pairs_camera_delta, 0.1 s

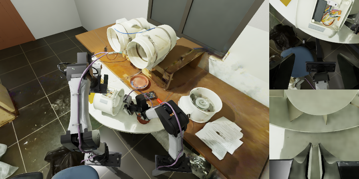R -81 153 922, -86 -2 50, 37 -71 60, 13. L -208 17 677, 1 20 98, 100 4 -2, 87. Camera 827, 2 -62 -78

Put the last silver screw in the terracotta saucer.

R: position x=-1 y=-4 z=+0 rotation rx=+0.6 ry=-0.1 rz=+0.7 grip=-7 | L: position x=+0 y=+0 z=+0 rotation rx=+0.0 ry=+0.0 rz=+0.1 grip=+1
